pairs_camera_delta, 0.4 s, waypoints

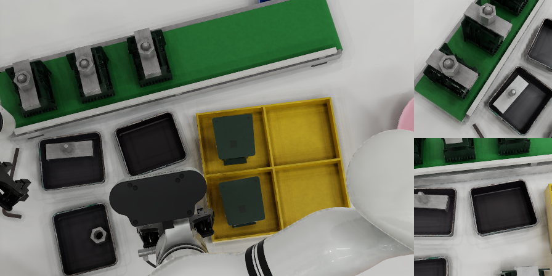R -42 108 892, -8 -13 99, 98 -20 6, 61. L -244 49 845, 16 6 99, 74 66 -16, 25. Camera 950, 0 -24 -97

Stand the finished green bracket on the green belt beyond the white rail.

R: position x=-1 y=+1 z=+9 rotation rx=+0.0 ry=+0.0 rz=-0.2 grip=-9 | L: position x=+0 y=+0 z=+1 grip=-1
